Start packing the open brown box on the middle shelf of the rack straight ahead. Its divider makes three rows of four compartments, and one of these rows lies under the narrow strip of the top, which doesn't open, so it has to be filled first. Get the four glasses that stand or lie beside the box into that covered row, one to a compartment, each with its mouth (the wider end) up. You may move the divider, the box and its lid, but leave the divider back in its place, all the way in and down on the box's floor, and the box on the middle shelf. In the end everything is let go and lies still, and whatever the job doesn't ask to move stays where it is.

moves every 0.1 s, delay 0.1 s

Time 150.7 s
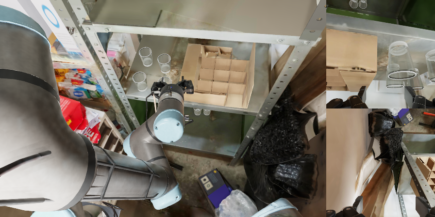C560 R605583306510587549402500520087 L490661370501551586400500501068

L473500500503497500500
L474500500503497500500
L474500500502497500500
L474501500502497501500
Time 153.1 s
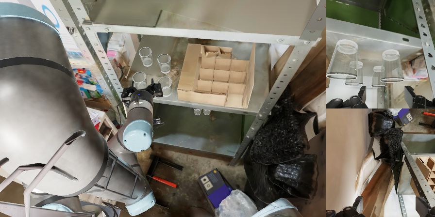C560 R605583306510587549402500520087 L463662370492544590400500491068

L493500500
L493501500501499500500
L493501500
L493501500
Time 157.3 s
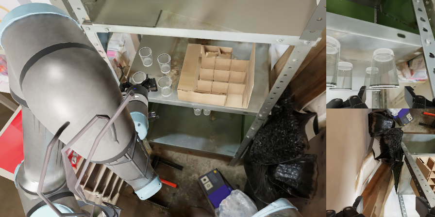C560 R605583306510587549402500520087 L457667379490543590401499489068

L501502504
L501502504
L500502504
L500502504
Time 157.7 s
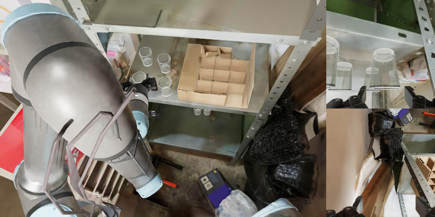C560 R605583306510587549402500520087 L457667380490543590401499489068

L500502504
L500502504
L501502504
L501503504
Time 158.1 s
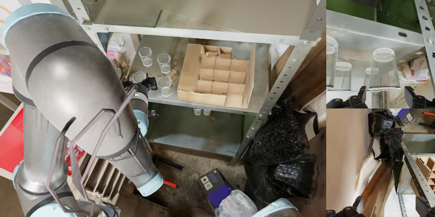C560 R605583306510587549402500520087 L457667381490543590401499489068

L501503504
L501503504
L500502504
L500502503
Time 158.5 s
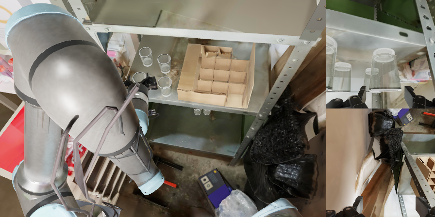C560 R605583306510587549402500520087 L457668382490543590401499489068

L500501503501500499460
L501501502501500499460
L501501501501500499460
hold
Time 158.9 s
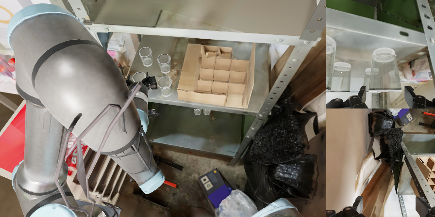C560 R605583306510587549402500520087 L457668382490542590401500489054

L501501500500500500460
L501501500500500500460
L501501500500500500460
L501501500500500500460
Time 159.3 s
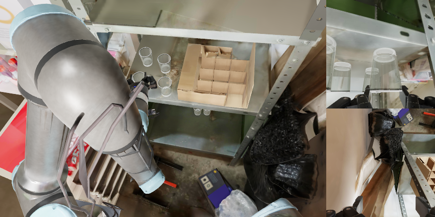C560 R605583306510587549402500520087 L457668382490542590401500489052

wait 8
L501495500
L501489500
L503483501
L505478502
L509478503500502500490
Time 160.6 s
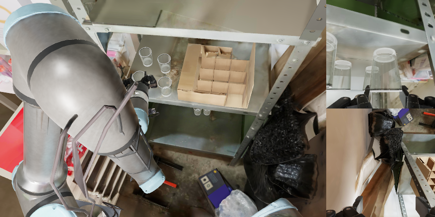C560 R605583306510587549402500520087 L458666383490542590401500489052

L512479505
L515480506500503500490
L517481507500504500490
L517482507500504500490
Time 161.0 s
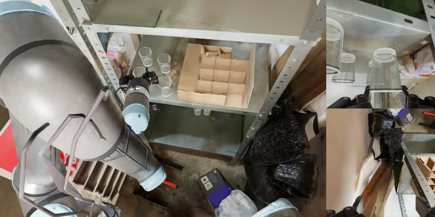C560 R605583306510587549402500520087 L460661384491542590400500490052

L518482507500504500490
L518482507500504500490
L517482507500504500490
L518483507500504500490
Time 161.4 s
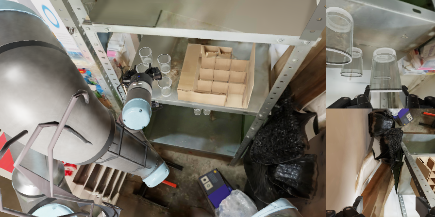C560 R605583306510587549402500520087 L464657385494542590400499494052

L518483508500504499490
L519484508500503499490
L519484508500503499490
L519484508500503500490
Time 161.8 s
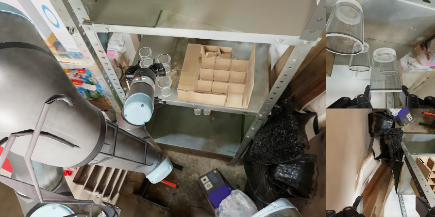C560 R605583306510587549402500520087 L469654387497543590400500497052

L519484508500504500490
L520485508500504500490
L521486508500504500490
L521487508501504500490
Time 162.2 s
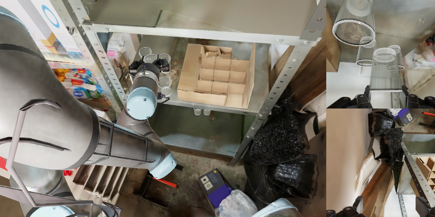C560 R605583306510587549402500520087 L473651389499543590400500499052

L521488508501504500490
L522488508501504500490
L522488508500503500490
L522490508500503500490
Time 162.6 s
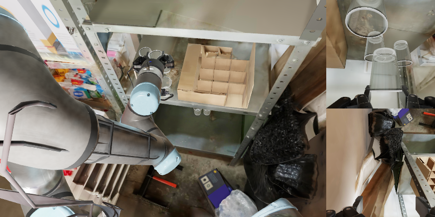C560 R605583306510587549402500520087 L478648391502542591400499503052

L523491509500503499490
L523492509500503499490
L523493509500503499490
L524494509500503500490
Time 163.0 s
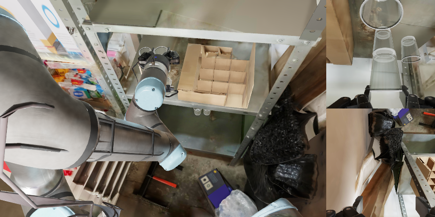C560 R605583306510587549402500520087 L484646393505542591400500505052

L523495508500503500490
L524496508500503500490
L524497508500503500490
L524498508500503500490
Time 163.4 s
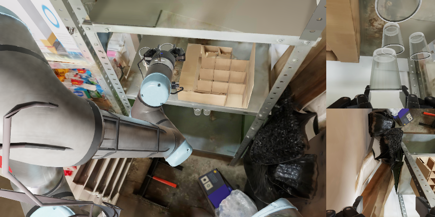C560 R605583306510587549402500520087 L489645395507542590400500507052

L524499508500503500490
L524499508
L524499509500503500490
L524499509
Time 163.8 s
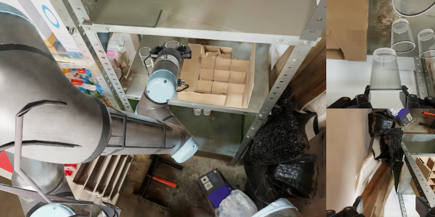C560 R605583306510587549402500520087 L495644397509542590400500510052

L524499509500503500490
L524500508
L524501508500503500490
L524501508
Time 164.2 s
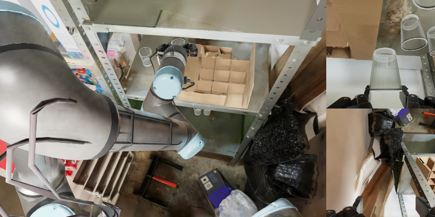C560 R605583306510587549402500520087 L500644400511542590401500512052

L524501508
L524501508500503500490
L524501508
L524502508
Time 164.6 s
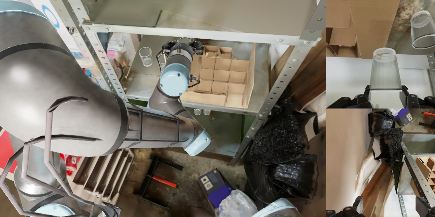C560 R605583306510587549402500520087 L506645402512542590401500514052

L524502508500503500490
L524502508
L524501508
L524501508500503500490
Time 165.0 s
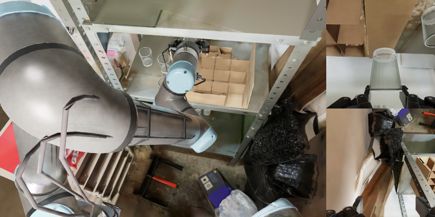C560 R605583306510587549402500520087 L511645403514542590401500515052

L524501508
L523501508
L521501507500502500490
L520501507
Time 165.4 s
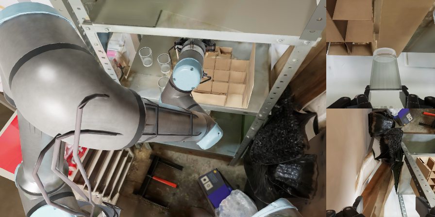C560 R605583306510587549402500520087 L517645406516542589401500517052

L518501506500502500490
L516501505
L514501505
L512501504
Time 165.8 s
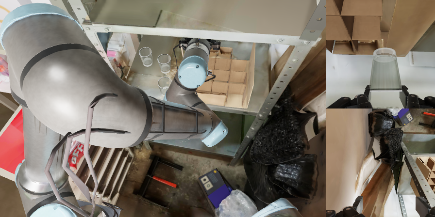C560 R605583306510587549402500520087 L521646407517542589402500518052

L511501504500502500490
L510501503
L510500503
L509500503
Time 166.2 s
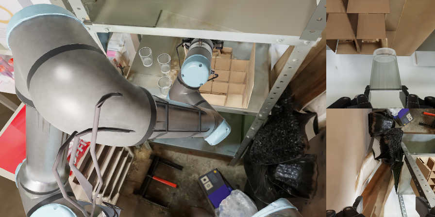C560 R605583306510587549402500520087 L524646408518542589402500520052

L508500503
L507500502
L507500502
L506500502
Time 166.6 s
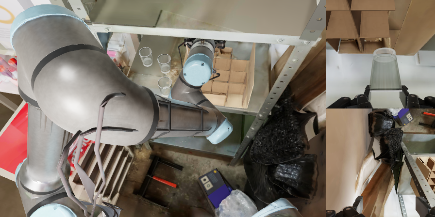C560 R605583306510587549402500520087 L525646409518542589402500520052

L506500501
L505500501
L505500501500501500490
L504500501
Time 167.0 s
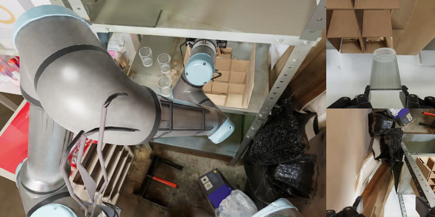C560 R605583306510587549402500520087 L527646409518542589402500520052

L504500502
L505500502
L504500502
L504500502
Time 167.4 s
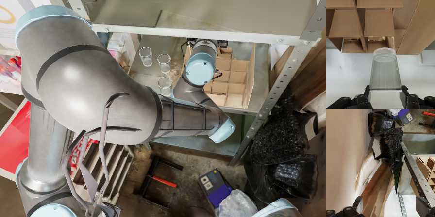C560 R605583306510587549402500520087 L528646409519542589402500521052

L504500502
L504500501
L504500501
L503500501
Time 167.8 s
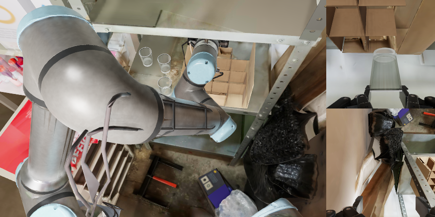C560 R605583306510587549402500520087 L528646410519542589402500521052

L502500500
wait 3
L501505499500501500490
L502511497
L502516497
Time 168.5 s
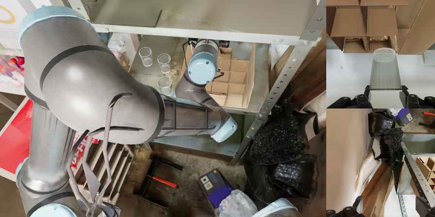C560 R605583306510587549402500520087 L529647410519542589402500521052

L501519497
L501520498
L500520499
L500519499
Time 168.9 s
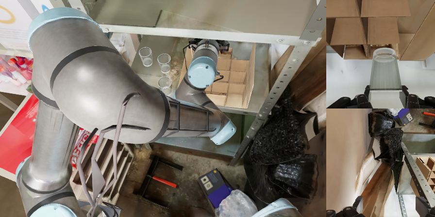C560 R605583306510587549402500520087 L529651409520542588402500522052

L500517500
L500516500
L500514500
L500513500
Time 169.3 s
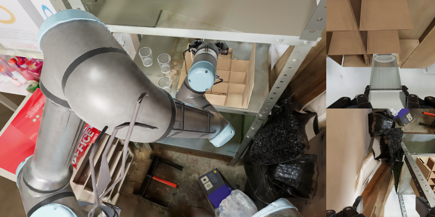C560 R605583306510587549402500520087 L529655409520542588402500522052

L500511500
L500510500
L500509500
L501508500
